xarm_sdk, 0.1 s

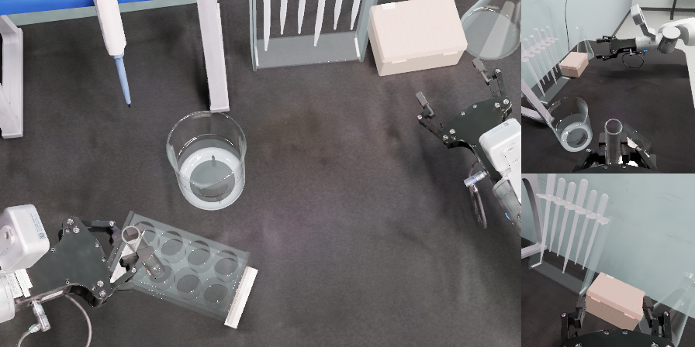R 592 -227 117, 95 30 -6, 30 -89 34, 70. L 416 161 204, 32 -86 -40, -94 -34 -3, 17. Camera 175 64 983, 36 -5 -93, -13 -99 0
right.set_servo_cartesian([591.7, -226.6, 117.1, 100.9, -69.8, 97.4])
right.set_gripper_position(850)
left.set_servo_cartesian([415.7, 161.4, 203.8, -175.2, -66.5, -74.7])
left.set_gripper_position(211)

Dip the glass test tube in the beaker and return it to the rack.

left.set_servo_cartesian([409.0, 163.5, 181.7, -173.3, -67.1, -76.3])
left.set_gripper_position(50)
